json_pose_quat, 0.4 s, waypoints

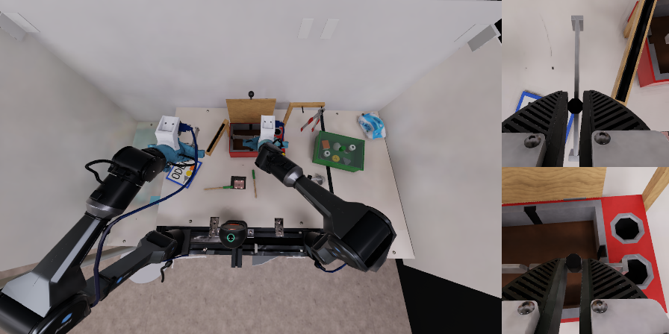R 411 -75 118, 64 -2 -76, -3 -100 1, 12. L 333 201 190, 55 -5 -83, -10 -100 -1, 12. Camera 115 -16 691, 28 -1 -96, 2 -100 1
{"right": {"position": [0.411, -0.075, 0.118], "rotation": [0.008, 0.939, -0.014, 0.343], "gripper": 0.012}, "left": {"position": [0.333, 0.201, 0.190], "rotation": [0.010, 0.956, -0.048, 0.289], "gripper": 0.012}}

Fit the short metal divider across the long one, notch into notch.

{"right": {"position": [0.433, -0.066, 0.133], "rotation": [0.022, 0.916, 0.025, 0.399], "gripper": 0.000}, "left": {"position": [0.333, 0.201, 0.189], "gripper": 0.000}}
